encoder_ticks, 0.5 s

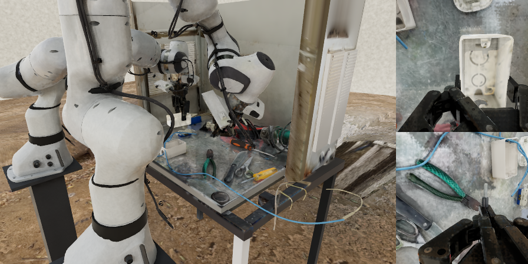R joints 5 0 2 -143 55 137 -30, 456 -143 146, 3 58 -81, 13 81 58, 4. L joints 97 -67 -96 -118 -73 105 40, 554 193 102, 0 0 -100, 20 98 0, 61. Camera -192 -783 520, 61 70 -37, 75 -66 0
2107,2053,2076,417,2671,3603,1710,4,3147,1283,951,704,1220,3248,2506,61

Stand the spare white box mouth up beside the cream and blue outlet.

2106,2097,2081,454,2884,3471,1523,0,3152,1271,973,628,1198,3248,2362,21
